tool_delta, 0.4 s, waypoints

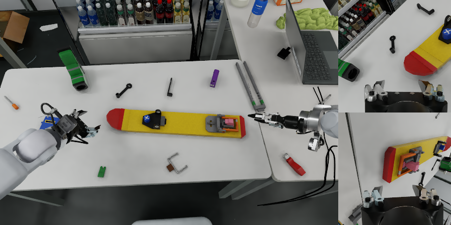R 345 829 414, -72 56 41, -65 -75 -11, 67. L -299 798 392, 20 75 63, 71 34 -62, 74. Camera 896, 0 88 47, 100 0 0

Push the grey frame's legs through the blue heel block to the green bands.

R496490492505486554501 L370421452508501451501
